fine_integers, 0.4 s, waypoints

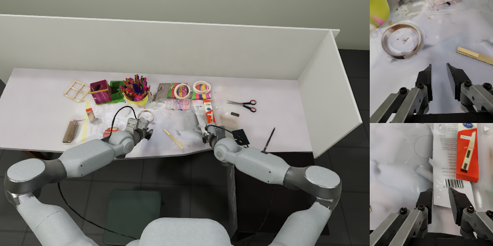R 628 -107 58, 60 16 -78, 27 -96 2, 25. L 630 180 64, 58 -24 -78, -34 -94 3, 20. Camera 37 10 1233, 48 0 -88, 4 -100 2
62827,-10726,5794,-28700,-4053,-10052,2505,63016,18038,6385,27929,-4793,9704,2028

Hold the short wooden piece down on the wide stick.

61384,-19941,6068,-29511,-679,-10698,3022,63714,16982,5351,26109,-8404,9449,1342
